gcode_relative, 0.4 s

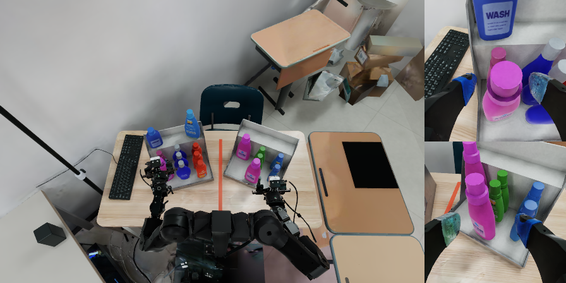R 262 -212 276, 93 9 -35, 9 -100 0, 59. L 344 308 244, 87 24 -43, 26 -96 0, 60. Camera -180 11 1345, 51 3 -86, 3 -100 -2

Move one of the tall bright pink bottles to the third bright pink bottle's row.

T1 G91 G1 X0.0 Y0.0 Z0.0 A0.0 B0.0 C0.0 S60.2
T2 G91 G1 X0.7 Y-0.3 Z-0.1 A0.2 B0.4 C0.2 S0.6
